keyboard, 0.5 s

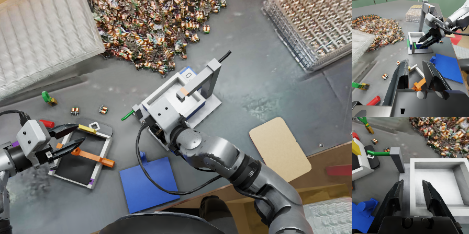R -45 678 199, -51 65 56, 74 0 67, 38. L -211 596 140, 76 40 51, 57 -2 -82, 28. Camera 718, 0 96 28, 100 0 0

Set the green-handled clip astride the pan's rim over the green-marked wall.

R> d18 r40 s27 i1 q4 j2 z22 L> a46 f1 w30 k7 q31 j3 x1
